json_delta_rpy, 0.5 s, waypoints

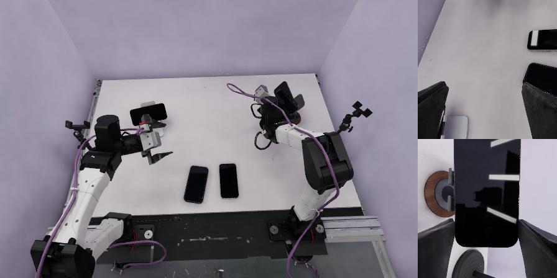R 449 -326 141, 80 -48 -35, 5 -53 85, 71. L 252 138 250, 35 -90 -25, -88 -23 -41, 87. Camera -185 7 963, 52 -1 -85, -3 -100 -1

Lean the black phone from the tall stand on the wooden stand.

{"right": {"position": {"x": -5.5, "y": -26.7, "z": -19.1}, "rotation": {"roll": -2.4, "pitch": 0.3, "yaw": -3.6}, "grip": 0.35}, "left": {"position": {"x": 0.1, "y": 0.1, "z": -0.7}, "rotation": {"roll": 0.0, "pitch": 0.1, "yaw": 0.5}}}
